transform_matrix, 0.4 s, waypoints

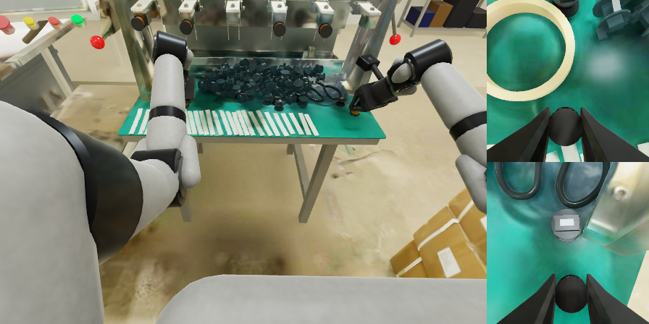R 682 -272 26, 54 24 -81, 42 -91 1, 26. L 705 245 22, 58 -1 -81, 0 -100 1, 26. Base. Camera 62 61 420, 69 0 -72, 1 -100 1
right matrix: 0.731 0.416 0.541 0.682 0.342 -0.909 0.238 -0.272 0.591 0.011 -0.806 0.026; gripper: 0.026
left matrix: 0.813 -0.003 0.582 0.705 0.001 -1.000 -0.007 0.245 0.582 0.007 -0.813 0.022; gripper: 0.026
base: 0.000 0.000 0.000

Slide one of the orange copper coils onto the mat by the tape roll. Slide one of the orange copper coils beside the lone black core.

right matrix: 0.747 0.414 0.519 0.677 0.344 -0.910 0.231 -0.272 0.568 0.006 -0.823 0.013; gripper: 0.061
left matrix: 0.819 -0.001 0.574 0.704 0.005 -1.000 -0.008 0.246 0.574 0.009 -0.819 0.018; gripper: 0.061
